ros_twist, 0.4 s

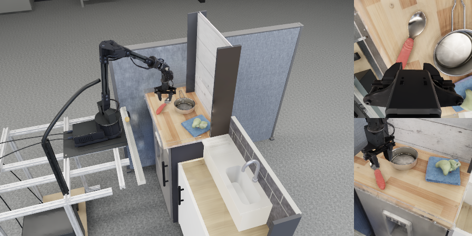R 270 85 70, -1 -1 -100, 94 -34 -1, 38. Camera -13 -979 878, 23 73 -65, 95 -31 -1

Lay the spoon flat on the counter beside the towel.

twist: {linear: {x: -0.033, y: 0.008, z: -0.021}, angular: {x: -0.02, y: 0.02, z: -0.41}}
gripper: {position: 0.038}
